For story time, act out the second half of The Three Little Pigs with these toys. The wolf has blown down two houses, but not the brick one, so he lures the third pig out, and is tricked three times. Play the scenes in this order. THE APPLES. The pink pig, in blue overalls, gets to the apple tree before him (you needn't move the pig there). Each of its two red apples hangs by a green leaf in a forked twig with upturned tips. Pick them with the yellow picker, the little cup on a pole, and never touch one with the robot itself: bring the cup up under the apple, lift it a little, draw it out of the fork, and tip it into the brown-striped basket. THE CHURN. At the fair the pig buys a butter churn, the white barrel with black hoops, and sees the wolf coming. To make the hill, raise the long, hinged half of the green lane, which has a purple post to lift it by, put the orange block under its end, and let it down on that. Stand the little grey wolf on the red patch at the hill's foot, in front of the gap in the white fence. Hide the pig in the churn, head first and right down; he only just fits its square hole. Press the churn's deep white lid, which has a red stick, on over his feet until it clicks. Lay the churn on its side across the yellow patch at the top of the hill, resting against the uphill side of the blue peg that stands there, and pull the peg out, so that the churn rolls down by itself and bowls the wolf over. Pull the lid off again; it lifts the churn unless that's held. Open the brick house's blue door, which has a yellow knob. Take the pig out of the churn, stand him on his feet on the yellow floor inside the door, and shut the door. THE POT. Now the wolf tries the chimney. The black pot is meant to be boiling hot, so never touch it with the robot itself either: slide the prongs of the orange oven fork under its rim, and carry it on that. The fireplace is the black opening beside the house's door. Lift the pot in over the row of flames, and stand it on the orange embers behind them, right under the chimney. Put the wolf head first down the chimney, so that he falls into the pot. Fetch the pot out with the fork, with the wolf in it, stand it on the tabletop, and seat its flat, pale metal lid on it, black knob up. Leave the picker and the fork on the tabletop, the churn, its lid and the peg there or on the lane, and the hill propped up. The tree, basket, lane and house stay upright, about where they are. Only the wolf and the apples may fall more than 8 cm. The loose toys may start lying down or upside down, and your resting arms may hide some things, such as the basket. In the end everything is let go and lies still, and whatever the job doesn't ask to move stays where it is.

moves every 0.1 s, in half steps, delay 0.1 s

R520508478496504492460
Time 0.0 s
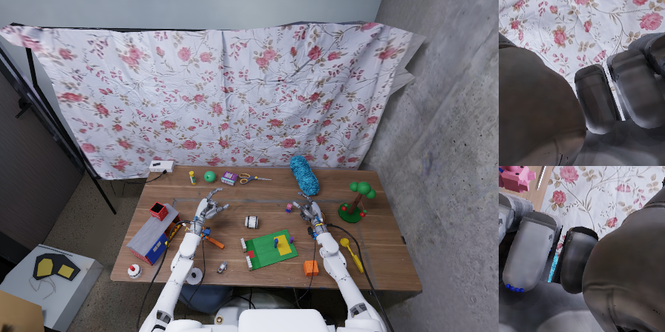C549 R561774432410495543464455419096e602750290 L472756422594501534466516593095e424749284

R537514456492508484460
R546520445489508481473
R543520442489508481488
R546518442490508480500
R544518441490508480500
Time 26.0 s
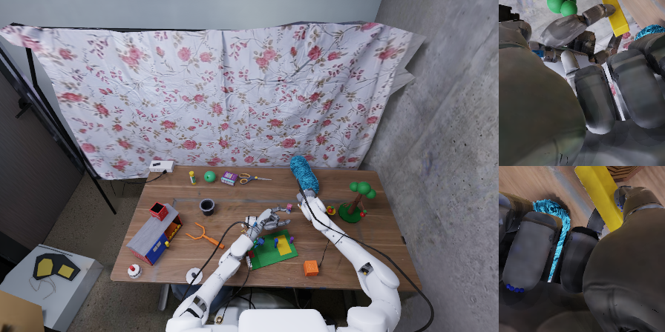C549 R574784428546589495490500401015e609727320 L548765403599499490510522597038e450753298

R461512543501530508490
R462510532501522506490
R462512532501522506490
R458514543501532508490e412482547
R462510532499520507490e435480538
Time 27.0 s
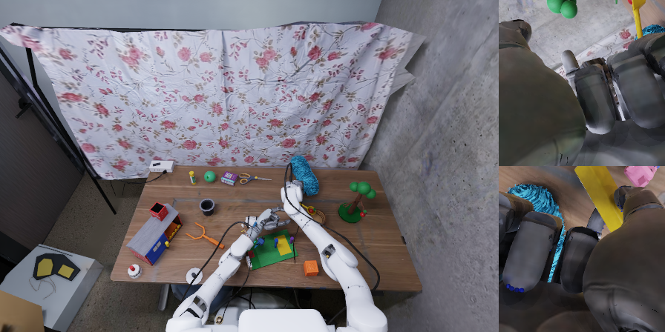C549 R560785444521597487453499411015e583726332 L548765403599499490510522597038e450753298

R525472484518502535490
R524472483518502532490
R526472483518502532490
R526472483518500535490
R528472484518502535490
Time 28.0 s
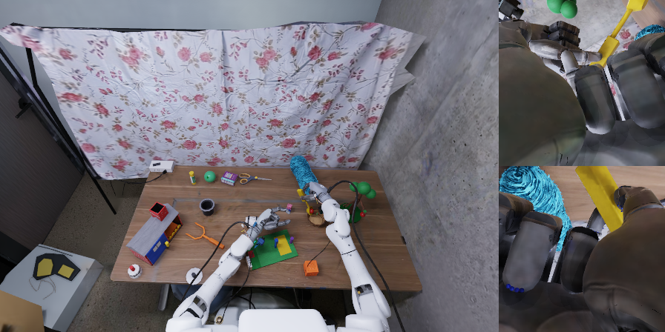C549 R572769437457588522454500411015e607743300 L548765403599499490510522597038e450753298

R554502471515504532490
R552504472517504534490e511516440
R552506472517502534490e508512448
R549510473513502528490
R543510478511502524490
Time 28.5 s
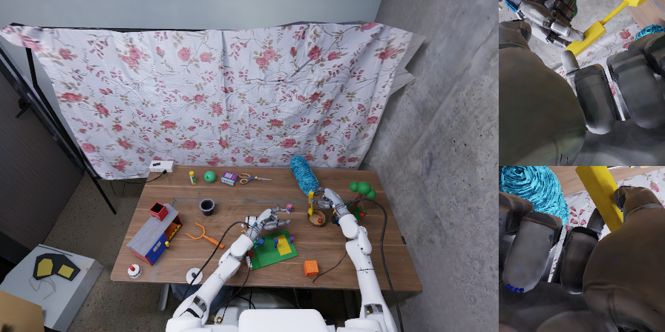C549 R583766431434566535453501411015e609747288 L548765403599499490510522597038e450753298

R531508484510502520490
R520508490504502511490
R515506491503502510490
R512502491506500512490
R515506491506500512490
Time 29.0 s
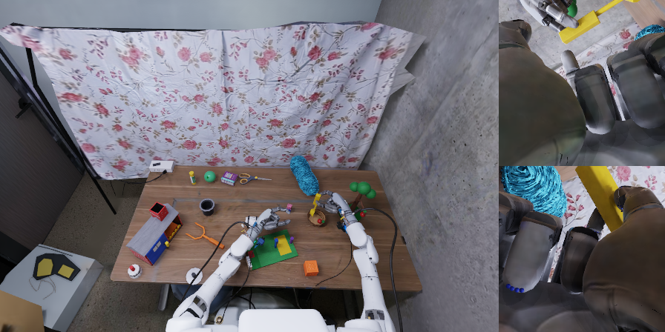C549 R588766428426555540453501412015e608749285 L548765403599499490510522597038e450753298

R515506491504500511490
R515504491504502511490
R512504491504502511490
R508506493502500507490
R502506497
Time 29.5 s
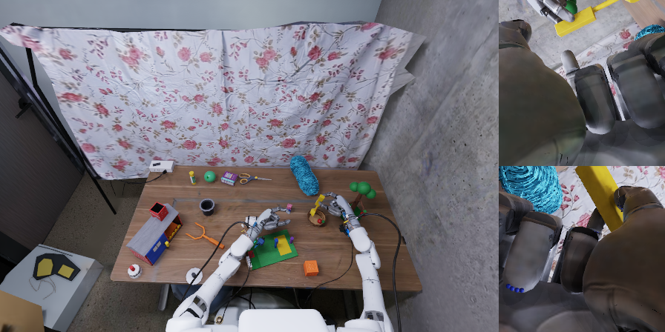C549 R591766427422547542453501412015e607749284 L548765403599499490510522597038e450753298

hold
hold
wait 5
R484484508491500485490
R468466515484500472490
R467456497487496464490
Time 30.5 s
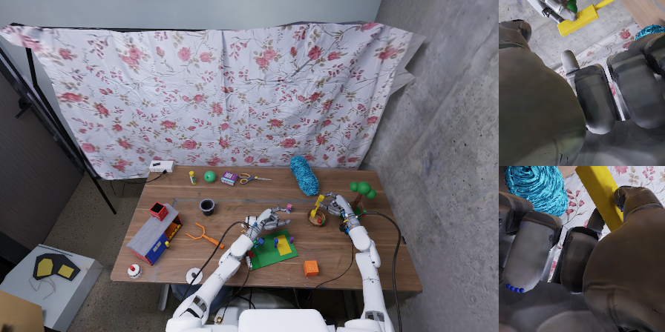C549 R590766428426554540452499412015e609749283 L548765403599499490510522597038e450753298

R475466477488492463490
R493486454488490463490
R504496440491488463490
R514504437491490463490
R519504441491490463490
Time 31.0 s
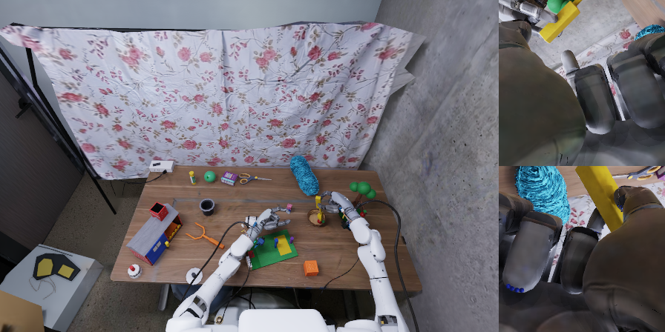C549 R587760418447580527460505408015e619742278 L548765403599499490510522597038e450753298

R518508448491488463490
R520512455491490463490
R521514463491490463490
R519516469490490464490
R520520475491490463490
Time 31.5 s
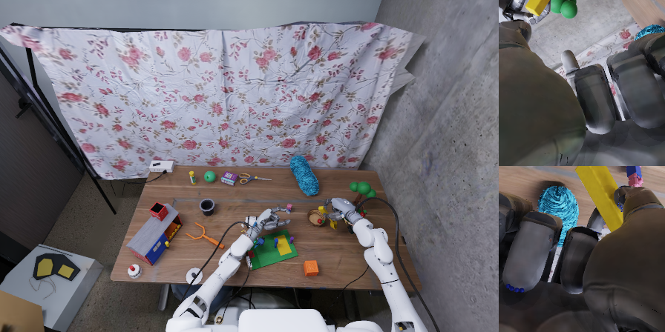C549 R592762408471594518471509405015e627734274 L548765403599499490510522597039e450753298

R517524475490488461490
R517526478488488463490e530454511
R519524482490488464490
R521526489491490463490
R520528490491488463490
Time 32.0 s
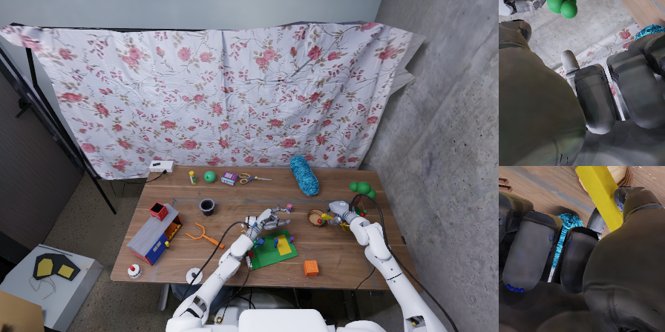C549 R597768403503600508483508402015e634724277 L548765403599499490510522597039e450753298

R520532498490488464490
R522536505490488464490
R524540514490488464490
R525542520491488463490
R525542523492490465490
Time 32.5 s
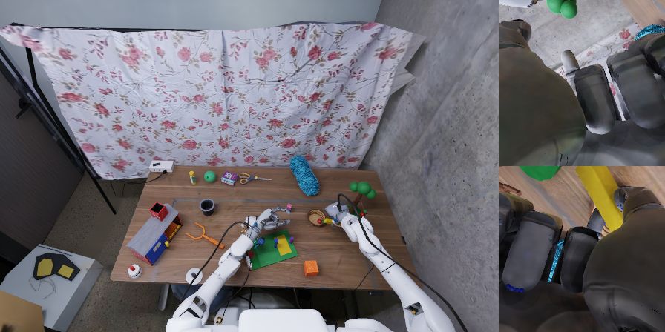C549 R604777404535594502495503400015e635720285 L548765403599499490510522597039e450753298

R518538522492492471490
R514528518493494479490
R514514518496496489490
R518506519
R518502519
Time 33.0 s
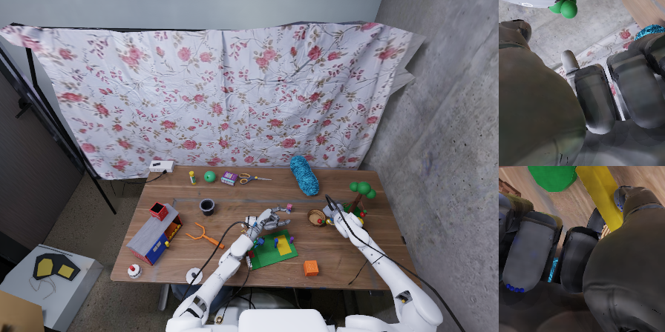C549 R609784409552585499502498400015e632721294 L548765403599499490510522597039e450753298

R514502514
R513502513500500497490
R513502513
R511502511
R511502511501498498490
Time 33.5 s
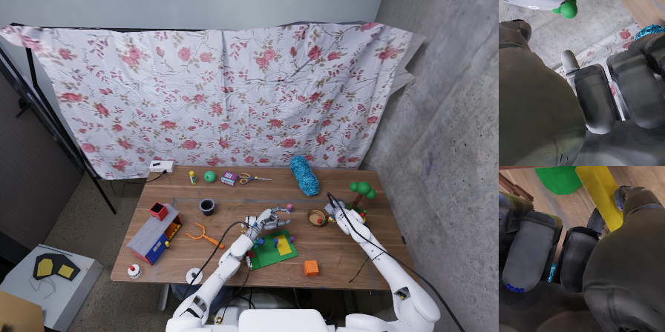C549 R612784412553585499502498400015e631721296 L548765403599499490510522597039e450753298

R509500507
R506500502
R504500501
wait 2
R502490501495504491490
R500478503491506485490
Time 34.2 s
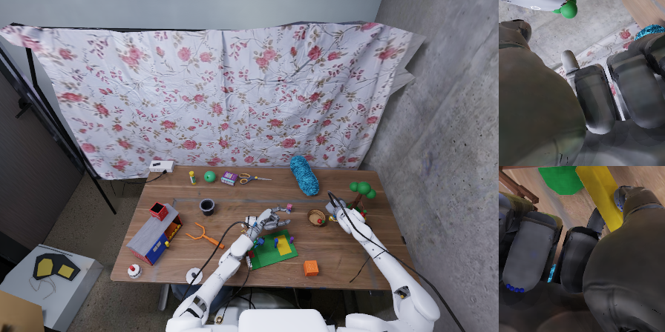C549 R614784412556583497501496400015e631721297 L548765403599499490510522597039e450753298

R489468507496502492490
R492466507
R498470503
R502468501
R501476488
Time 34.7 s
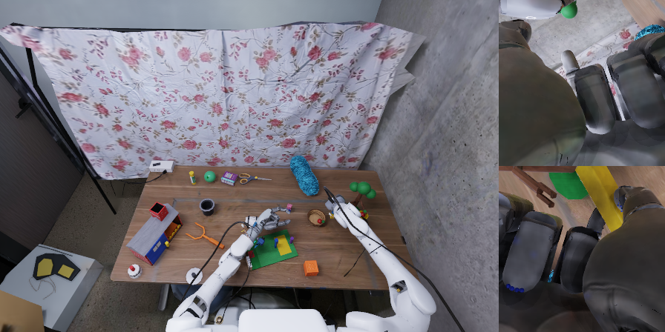C549 R613777413559581495500494400015e630720299 L548765403599499490510522597039e450753298

R499486476
R500498462
R499502456
R475506477500504503490e505496494
R450512499501508506490e485514519
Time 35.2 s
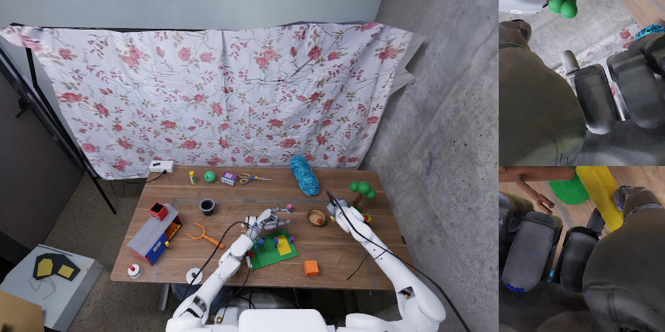C549 R612776406558581495498495400015e632719297 L548765403599499490510522597039e450753298

R433516521499506507490
R430516531499506507490
R449510526501506506490
R448510528501506506490
R444512532501508506490
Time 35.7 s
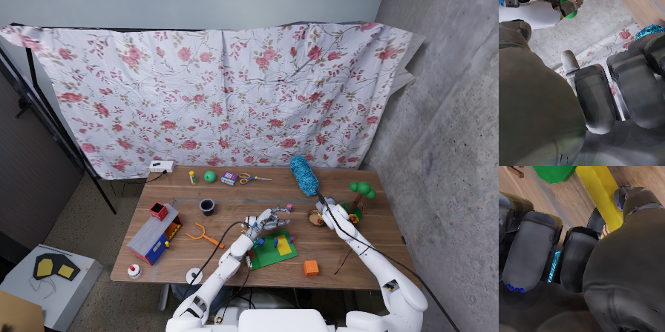C549 R598779412554583491492495400015e624724305 L548765403599499490510522597039e450753298

R447512525501504506490e472506536
R449512526501504506490e472502536
R444512532501508506490
R449510526501506506490
R449510526501504506490
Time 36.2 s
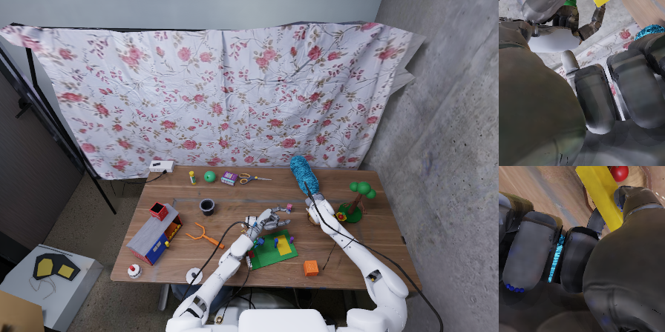C549 R585782418550586489488495401015e615728314 L548765403599499490510522597039e450753298

R444512532501508506490
R449510526501506506490
R449512526501506506490e466492534
R447512532501508506490e456490539
R452508526
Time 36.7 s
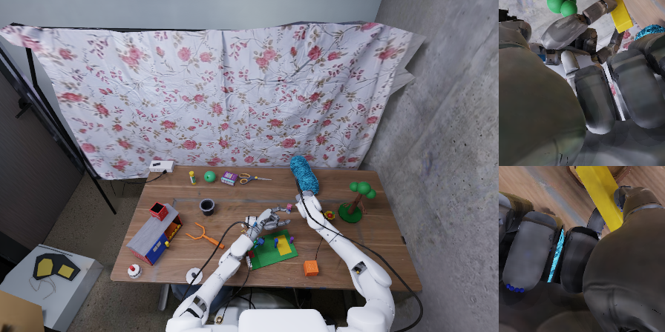C549 R573785426545588487481494402015e605729321 L548765403599499490510522597039e450753298

R449508526501504506490
R444512532501508506490
R449510526501506506490
R452504526503506512490
R452500531505508519490
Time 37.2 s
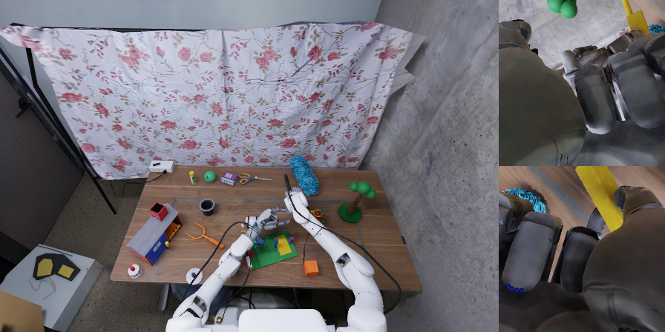C549 R561788431540591486478494403015e595729327 L548765403599499490510522597039e450753298

R475484519506506531490e512496497
R506468505507504536490e554502477
R534460502511504534490
R528462497512502537490
R526466493509502537490
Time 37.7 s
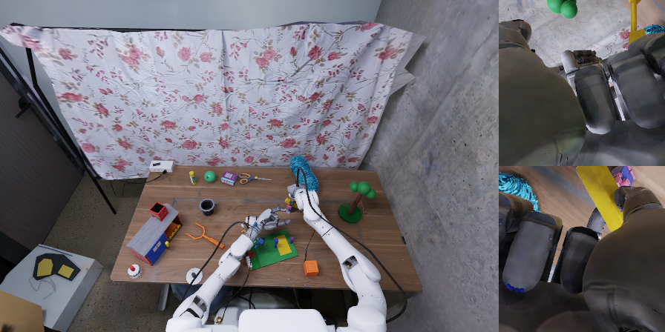C549 R558781434509599492477494403015e602730322 L548765403599499490510522597039e450753298

R531466494510502536490
R531466494510502536490
R532468492510502536490
R539474493510502536490
R545480492509502537490
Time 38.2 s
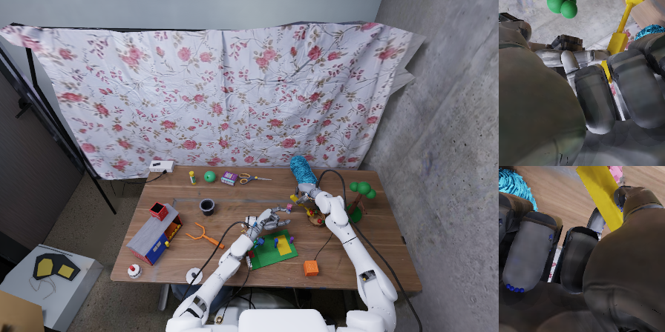C549 R563773433479598499479495402015e611733311 L548765403599499490510522597039e450753298

R554490489507504536490
R557494489508504535490
R558496487508502535490
R558498487507502536490
R560498489507504536490
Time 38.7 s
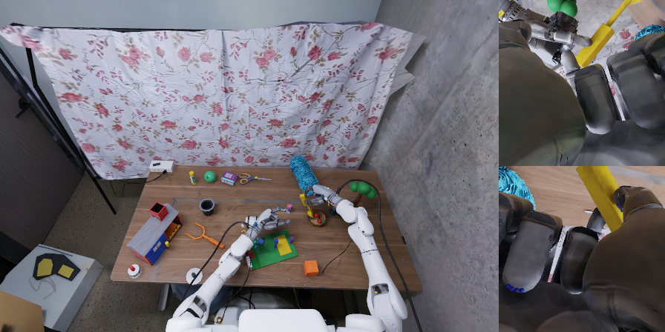C549 R573769430448585507481496402015e616736302 L548765403599499490510522597039e450753298

R557498489507504536490
R549498490507502533490
R542498492506502528490
R534498496504504524490
R521498499502502514490
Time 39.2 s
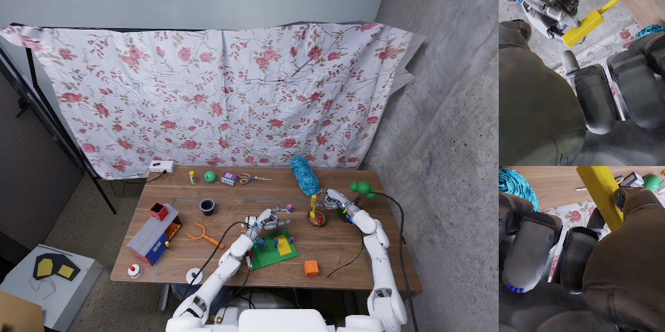C549 R585767427425565513481497402015e616737300 L548765403599499490510522597039e450753298

R516498500504500511490
R514490498504500514490
R517494498502502514490
R516496500503502512490
R514494498503502512490
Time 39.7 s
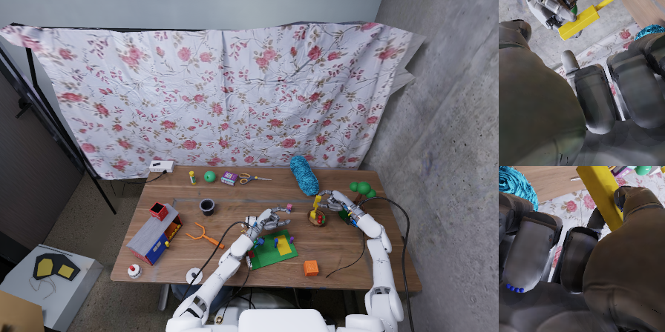C549 R588767427419556514481498402015e614737302 L548765403599499490510522597039e450753298

R516494500503500512490
R510496500502500507490
R505496504
R500496500
R502498501
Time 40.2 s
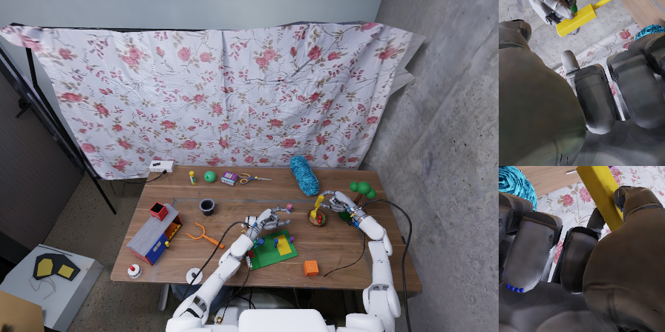C549 R590766426416552515481498402015e613736305 L548765403599499490510522597039e450753298

hold
hold
hold
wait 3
R482482504497500485490
R464466507494500469490
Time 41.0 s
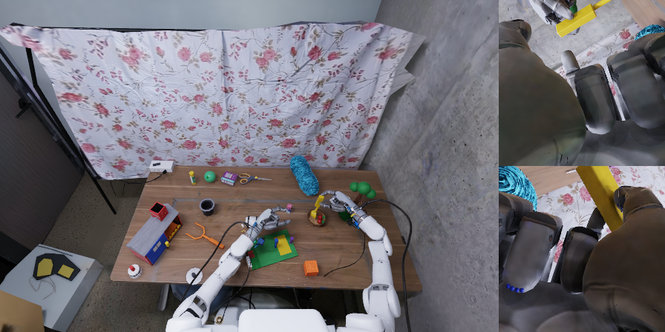C549 R590766427417554515481497402015e614736304 L548765403599499490510522597039e450753298

R467460494496496463490
R478472483496494463490
R499486476494494462490
R508490471495494461490
R516498467495494461490
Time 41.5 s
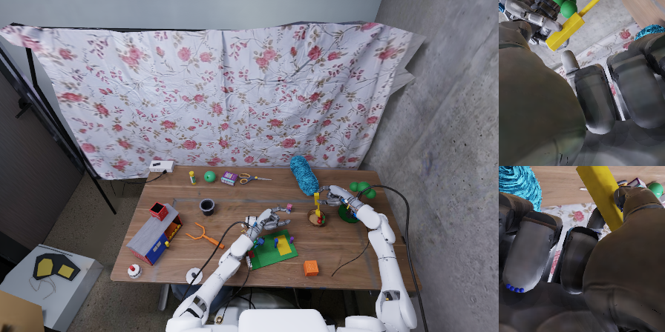C549 R586759424440580509483498402015e623733295 L548765403599499490510522597039e450753298

R516502467497494462490
R518510468496494463490
R516516467496494463490
R516526467494494462490
R512534466494494462490
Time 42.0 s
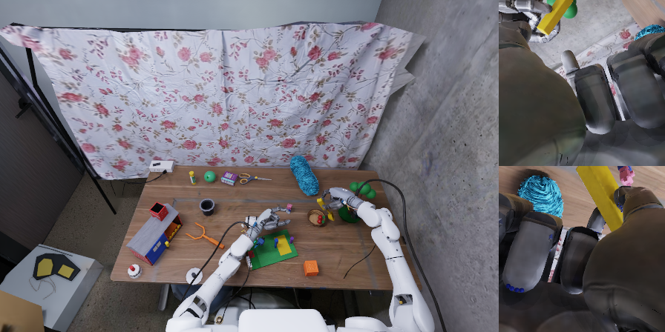C549 R591761417469595504487500401015e629726291 L548765403599499490510522597039e450753298

R513538467494494462490
R513542464494494462490e520472488
R513546464494494462490e519474489
R513550464494492462490
R511556463493492464490
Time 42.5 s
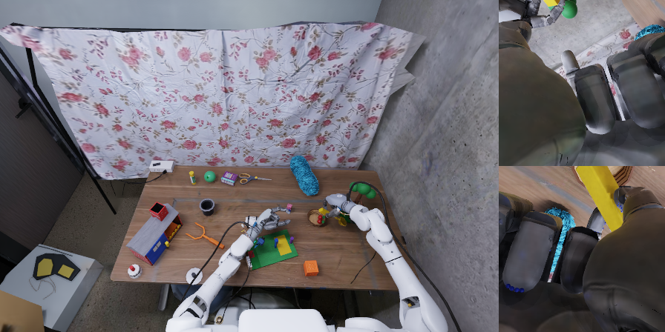C549 R595769410500600500491500400015e633722288 L548765403599499490510522597039e450753298

R513558464494494462490
R511566463494494462490
R510572462493494464490
R503548474493496479490
R502548478494496482490
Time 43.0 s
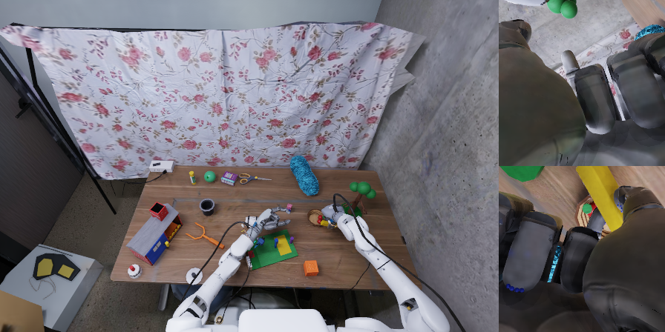C549 R599783402531595497496498400015e634721288 L548765403599499490510522597039e450753298

R513556480498496473490
R503558474496496479490
R499560472493496479490
R507558478496496476490
R503558477495496481490
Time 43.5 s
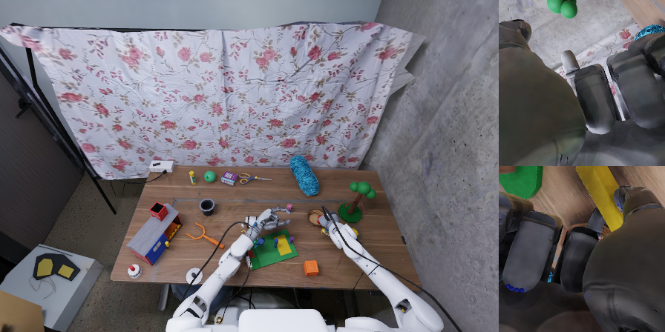C549 R602794398550587496498497400015e632725288 L548765403599499490510522597039e450753298

R502540481497498488490
R503532490498500493490
R503530492498500496490
R503530492498500496490
R502524494499500494490
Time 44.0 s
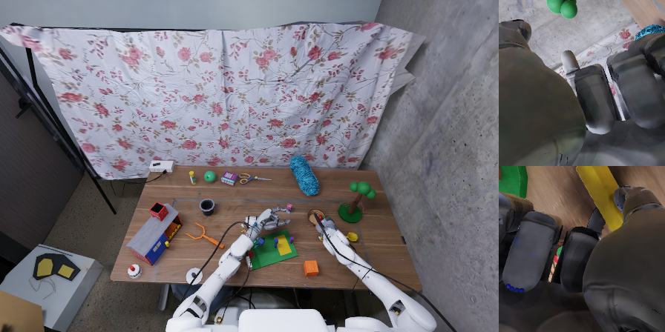C549 R603804396558582495499495400015e629729288 L548765403599499490510522597039e450753298

R501522496
R500520497
R501516498
R501516498
R501516498
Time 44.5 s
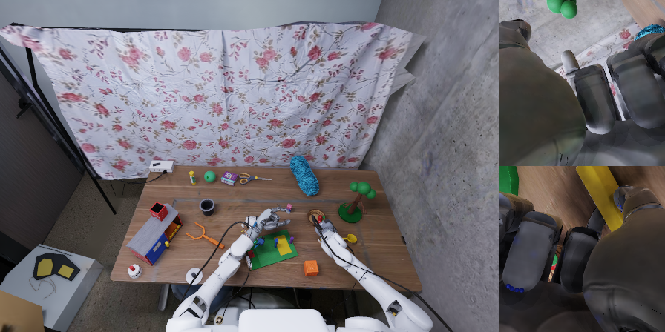C549 R603808395559581495499495400015e628730288 L548765403599499490510522597039e450753298

R502512497500500500529
R502510494497500500529
R501508493497500500519
R501504496
R501504496
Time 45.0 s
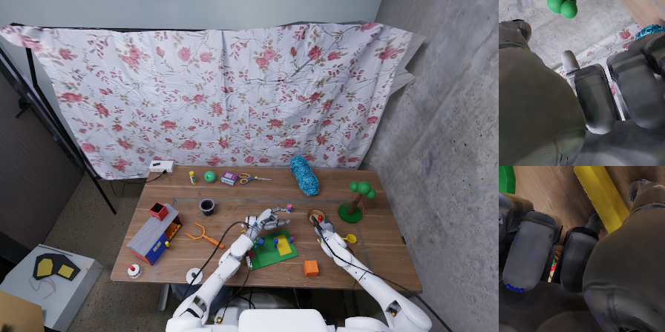C549 R603808395558581495499495400038e628730288 L548765403599499490510522597039e450753298

R501504496
R501504496
R501504496
R501504496
R501504498
R501504498
R501504498
R501504498
R501504498
R501504498
R501504498
R501504498
hold
R501504498
R501504498
R489470494
R478438493499500502500
R469432481504498518540
R472442465508498529540
R485466445505500529518
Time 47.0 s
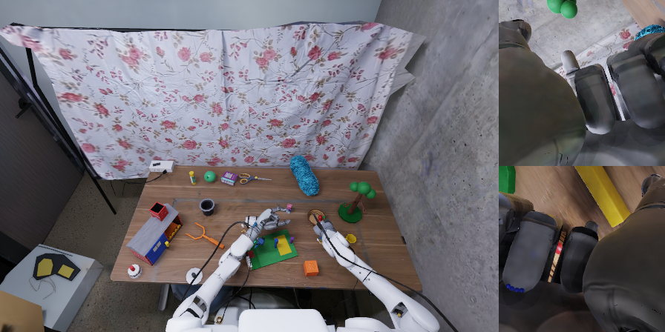C549 R597799389549587495501494400075e632724283 L548765403599499490510522597039e450753298

R486482438502500532500
R488488437502500532500
R491488440502500530500e521454425
R491490437502500530500e507478414
R488490434502500532500
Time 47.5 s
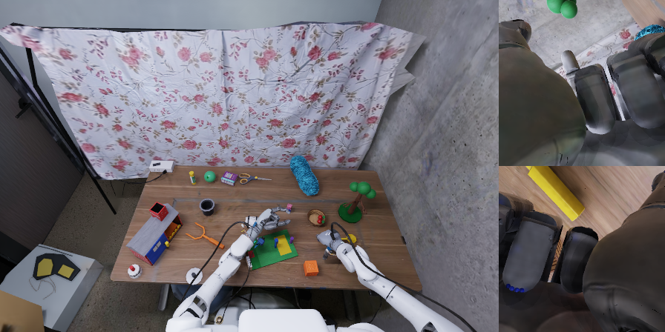C549 R591796374520598497503496400078e639713266 L548765403599499490510522597039e450753298

R489492433501502534500
R492492433500502533500e481516401
R503496461501502518500e486516438
R502492471502502517500
R494488469504502521500
